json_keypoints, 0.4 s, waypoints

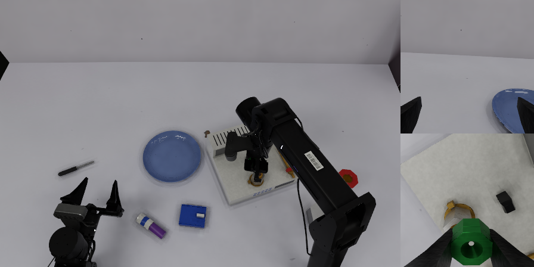R 312 -146 134, 1 1 -100, 99 -13 1, 32. L 240 282 133, 99 -11 0, -11 -99 9, 88. Camera -45 -5 877, 52 2 -85, 2 -100 -1
{"right": {"points": [310.6, -147.0, 254.3, 285.9, -142.2, 134.1, 337.4, -149.0, 134.5]}, "left": {"points": [120.9, 295.5, 133.2, 234.1, 228.5, 138.1, 246.3, 335.1, 128.3]}}

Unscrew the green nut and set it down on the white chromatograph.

{"right": {"points": [324.2, -108.0, 234.6, 314.0, -89.5, 114.8, 334.6, -124.1, 114.5]}, "left": {"points": [121.0, 295.5, 133.2, 234.1, 228.5, 138.0, 246.3, 335.1, 128.2]}}
